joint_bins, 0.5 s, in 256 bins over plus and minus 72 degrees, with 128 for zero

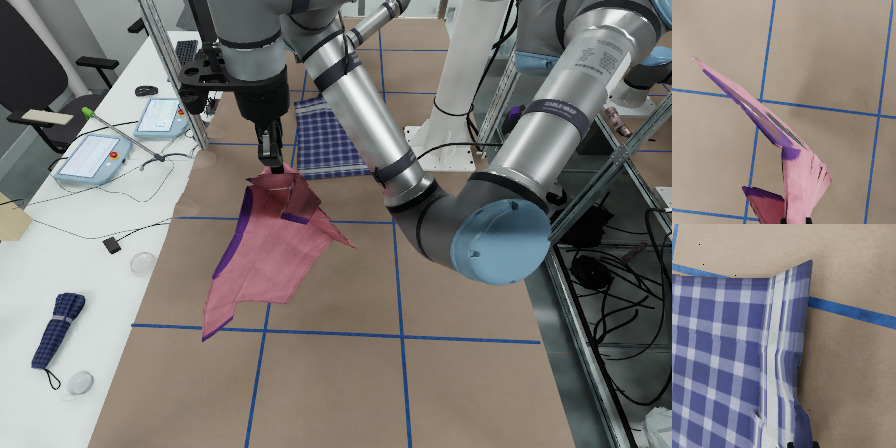R joints 50 -70 78 -38 144 52, 496 -297 64, -14 47 -87, 25 -83 -49, 11. L joints -110 -125 -109 -18 -133 20, 497 700 587, 0 0 -100, 10 -99 0, 12. Camera 379 1116 1001, 3 -58 -81, -100 -3 -1

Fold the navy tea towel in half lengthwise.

128 128 128 128 128 128 0 128 128 128 128 128 128 0
